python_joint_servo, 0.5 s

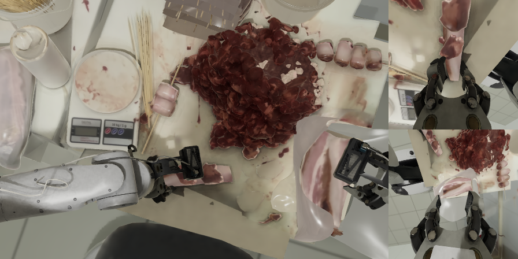R joints 65 -21 -66 -110 -6 -47 37, 370 -262 255, 9 49 -87, 98 -18 0, 62. L joints 62 -48 -26 -115 55 0 -61, 273 77 15, 19 -33 -92, -88 -48 -1, 31. Camera 204 -4 1222, 16 5 -99, 29 -96 0
right.servo_j([1.132, -0.367, -1.153, -1.919, -0.108, -0.828, 0.647])
right.gripper.move(0.062)
left.servo_j([1.082, -0.839, -0.458, -2.008, 0.957, 0.008, -1.062])
left.gripper.move(0.031)

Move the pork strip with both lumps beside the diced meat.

left.servo_j([1.083, -0.847, -0.455, -1.995, 0.965, 0.003, -1.052])
left.gripper.move(0.000)
